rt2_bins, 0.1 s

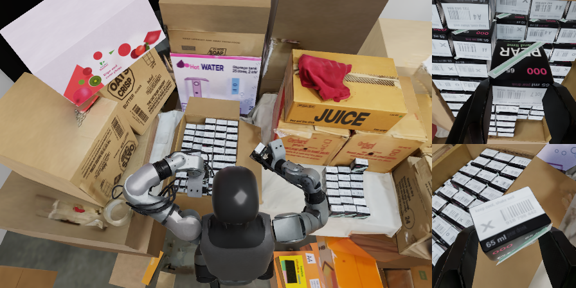R 303 -101 186, 69 55 -46, 50 -83 -25, 47. L 216 126 172, 17 -1 -99, 8 100 0, 39. Camera -139 45 1077, 47 2 -88, 1 -100 -2

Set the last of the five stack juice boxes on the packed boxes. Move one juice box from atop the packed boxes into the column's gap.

0 133 146 124 116 125 119 163 129 128 129 128 126 127 168
